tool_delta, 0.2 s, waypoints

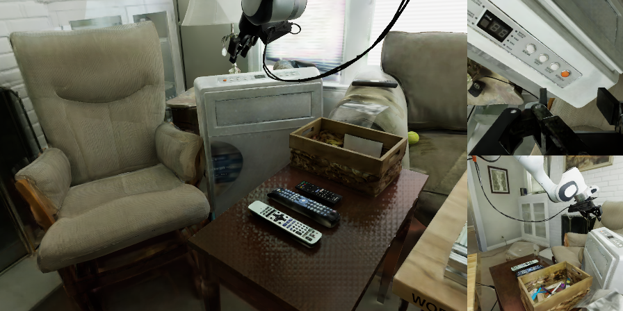R 4 203 1111, -34 82 46, -64 15 -76, 53. Camera 541, -3 46 89, 100 6 0

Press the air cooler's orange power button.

R503507481499498498531
